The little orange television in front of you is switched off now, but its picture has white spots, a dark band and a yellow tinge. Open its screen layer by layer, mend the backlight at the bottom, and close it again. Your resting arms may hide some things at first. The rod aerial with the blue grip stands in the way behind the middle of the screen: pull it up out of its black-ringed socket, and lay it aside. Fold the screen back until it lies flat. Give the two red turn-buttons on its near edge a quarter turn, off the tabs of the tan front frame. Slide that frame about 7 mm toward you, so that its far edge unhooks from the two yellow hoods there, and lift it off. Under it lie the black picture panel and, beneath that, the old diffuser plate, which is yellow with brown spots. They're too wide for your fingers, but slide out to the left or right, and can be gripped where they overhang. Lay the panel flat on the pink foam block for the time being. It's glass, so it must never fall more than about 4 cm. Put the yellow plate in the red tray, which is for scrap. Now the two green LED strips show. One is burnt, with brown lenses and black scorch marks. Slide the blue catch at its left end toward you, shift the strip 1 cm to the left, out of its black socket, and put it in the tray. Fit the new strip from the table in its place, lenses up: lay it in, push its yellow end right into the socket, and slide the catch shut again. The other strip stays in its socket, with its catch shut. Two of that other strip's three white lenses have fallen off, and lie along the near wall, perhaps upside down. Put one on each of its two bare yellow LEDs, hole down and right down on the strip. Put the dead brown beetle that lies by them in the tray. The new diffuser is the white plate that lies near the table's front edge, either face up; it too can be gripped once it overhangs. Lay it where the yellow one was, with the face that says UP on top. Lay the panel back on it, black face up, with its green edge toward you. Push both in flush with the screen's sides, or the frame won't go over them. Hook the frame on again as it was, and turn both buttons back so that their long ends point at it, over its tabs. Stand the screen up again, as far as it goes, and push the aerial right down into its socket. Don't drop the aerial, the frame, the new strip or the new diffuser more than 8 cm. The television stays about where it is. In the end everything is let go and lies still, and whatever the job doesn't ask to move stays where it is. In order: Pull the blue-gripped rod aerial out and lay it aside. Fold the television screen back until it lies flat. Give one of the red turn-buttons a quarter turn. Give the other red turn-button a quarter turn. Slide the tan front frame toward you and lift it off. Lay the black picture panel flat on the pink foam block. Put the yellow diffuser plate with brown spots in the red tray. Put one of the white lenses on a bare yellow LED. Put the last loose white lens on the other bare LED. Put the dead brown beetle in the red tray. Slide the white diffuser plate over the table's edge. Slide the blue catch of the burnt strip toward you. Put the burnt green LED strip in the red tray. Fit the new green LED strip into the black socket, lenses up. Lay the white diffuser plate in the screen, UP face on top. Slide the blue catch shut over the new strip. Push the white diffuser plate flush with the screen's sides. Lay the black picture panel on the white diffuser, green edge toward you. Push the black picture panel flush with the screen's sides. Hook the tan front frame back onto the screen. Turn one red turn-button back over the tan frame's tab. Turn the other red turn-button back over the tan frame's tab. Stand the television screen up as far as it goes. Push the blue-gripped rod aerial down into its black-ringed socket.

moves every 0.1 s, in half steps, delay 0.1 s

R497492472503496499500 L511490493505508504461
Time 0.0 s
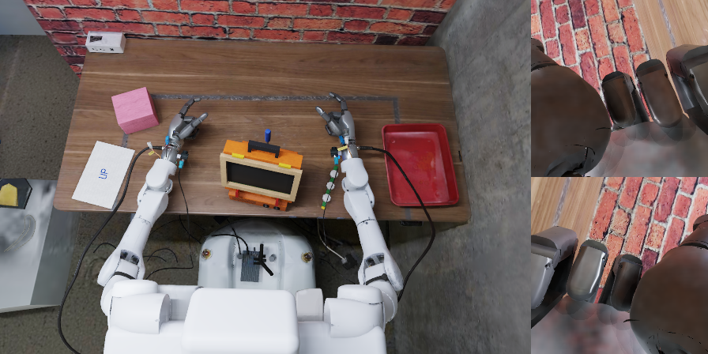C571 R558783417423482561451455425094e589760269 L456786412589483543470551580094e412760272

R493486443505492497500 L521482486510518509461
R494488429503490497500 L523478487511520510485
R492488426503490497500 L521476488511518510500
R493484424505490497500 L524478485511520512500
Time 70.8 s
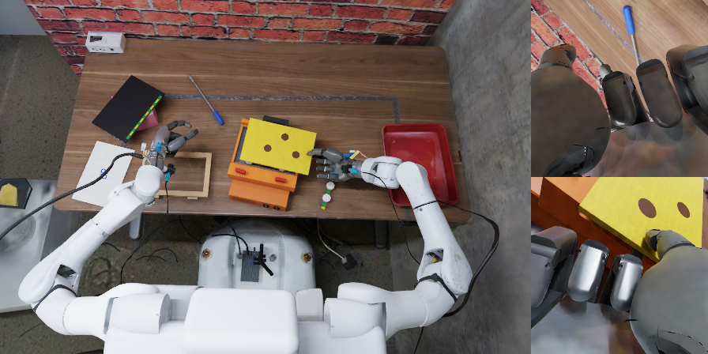C571 R545785373407506536496400506004e619730267 L449777390579543545438548563033e380731260

R567526482504520514498 L540498498505516516500
R566526473501518515498 L540500498505516516500
R570520472501520517498 L540502498505518518500
R571522475499520515498 L540500498505518516500
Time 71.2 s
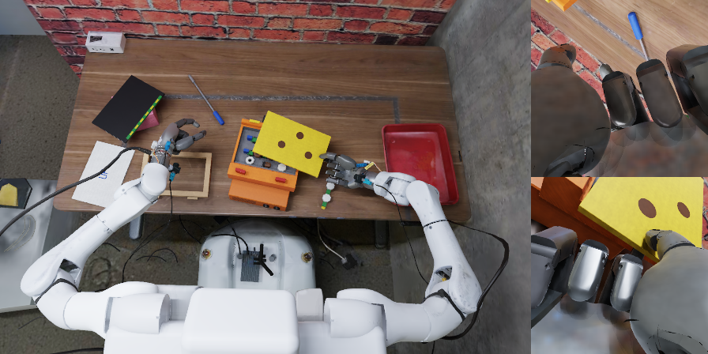C571 R557786370412493548509400502004e622729256 L456777389577551538441537571033e380731264

R569518470499520516498 L537500497505518516500
R571510468499520516498e500506443 L533500496505518516500
R576512468498520514498e498508442 L531500495505520516500
R547510478497514510498 L520500498503512509500
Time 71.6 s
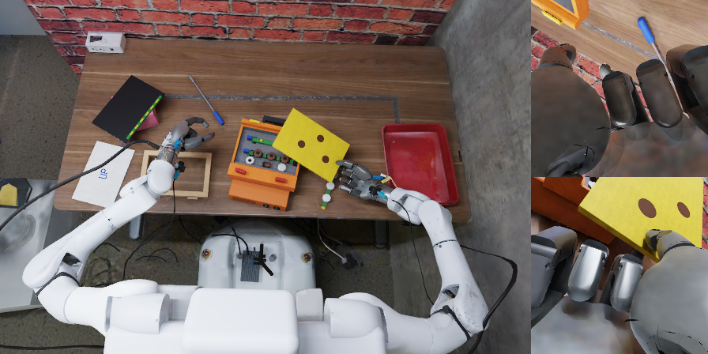C571 R571788365421484559520402500004e623728246 L463777389575559530447527580033e381730268

R545506477496514507498 L520500498503510509500
R557496472495516509498 L525502495505516512500
R570498466494520511498 L531500495504518514500
R548502476496514507498 L520500498503512509500e506506508
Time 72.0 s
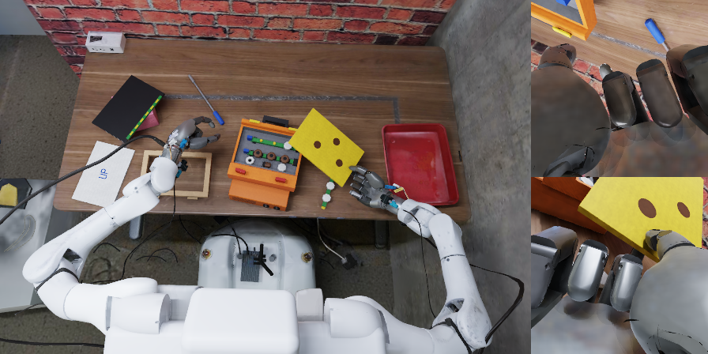C571 R583787360430480569527404500004e623727237 L468777388572565523455520587033e381729271

R547502473494514504498 L518500497503512509500e504504508
R556492470492516504498 L523502495505516512500
R569492463490518505498 L525502493505518512500
R546496475494512504498 L516500497504512508500
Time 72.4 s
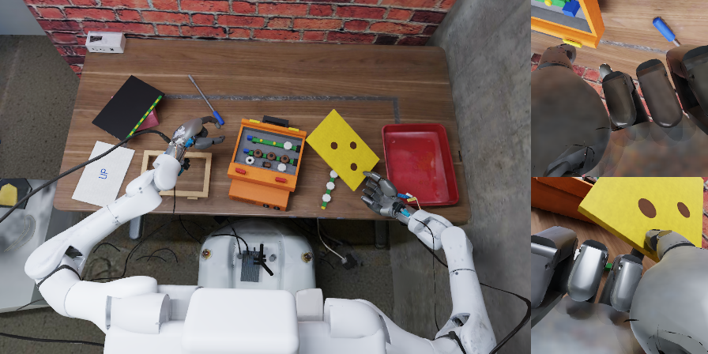C571 R592786356437481575530405501004e622726230 L472777387569569519462514591033e381729273

R547496478492514499498 L513502498503512509500
R557492472489516496498 L516502497505516512500
R569486470487518494498 L520500496506520513500
R547492479493512496498 L513500498504512508500
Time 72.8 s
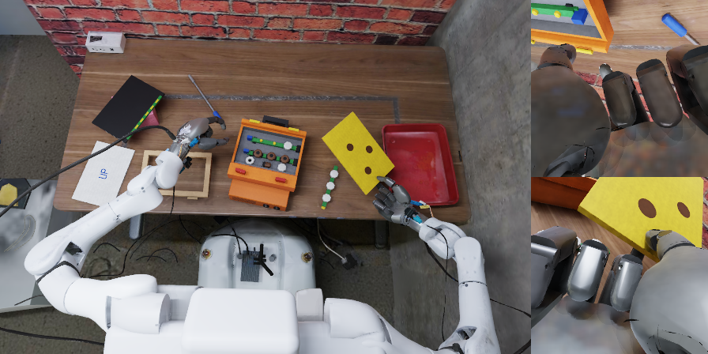C571 R605785350446488584529404505004e622723223 L477777386565575513473507596033e381728275

R546492481492514493498 L511502497503512509500
R559492481487518489498 L516502495506518513500
R564488483485518487498 L519500494506520513500
R567488488487518483498 L517500493506522513500
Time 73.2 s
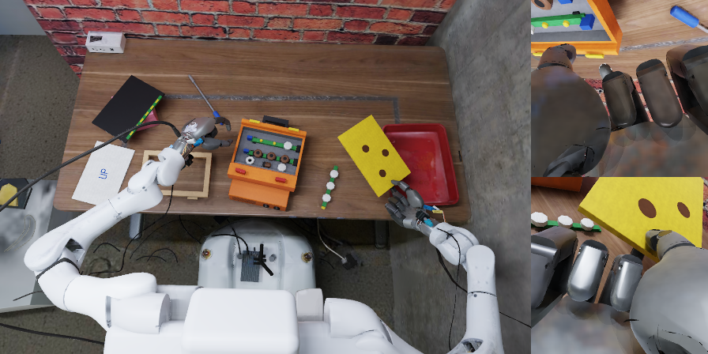C571 R614783348454497589524403509004e622720218 L479777385561579509482502598033e382727277

R570492491483520480498 L518500491508526515500
R552494496488514486498 L512500495505520510500
R549494503489514482498 L512498495507522511500
R561500507485518474498 L517500493510528516500e506504513
